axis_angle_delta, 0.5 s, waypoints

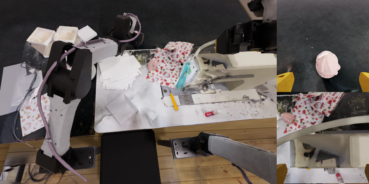R 277 -314 321, 47 0 -88, -1 -100 -1, 94. L 613 -35 86, 80 -38 -46, -43 -90 0, 80. Camera 53 3 568, 38 -7 -92, -8 -100 4

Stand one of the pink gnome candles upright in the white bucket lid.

right position: 0.0 0.0 0.0
left position: 5.0 -2.7 -7.2; rotation: 0.45 0.67 -0.59 0.9; gripper: 8.3
